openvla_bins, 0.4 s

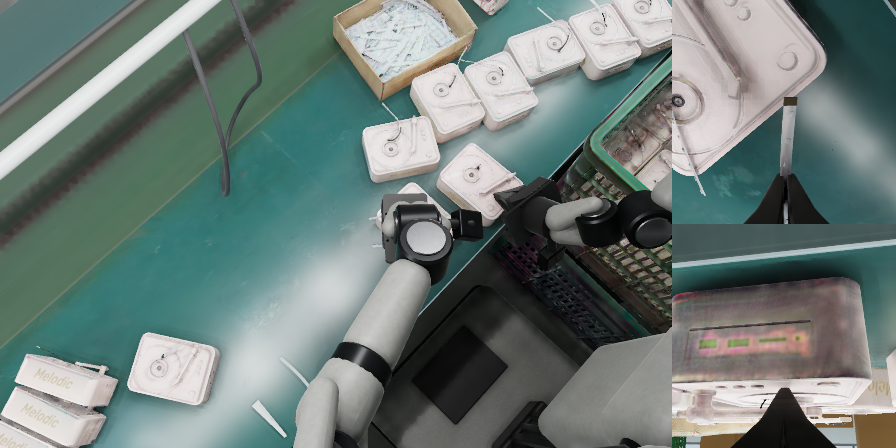R 277 -43 987, -40 -31 86, -80 57 -16, 0. L 103 30 926, 1 29 96, 2 96 -29, 2. Camera 992, -1 -29 -96

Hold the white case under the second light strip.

128 128 128 128 128 128 0 152 100 137 126 125 119 0
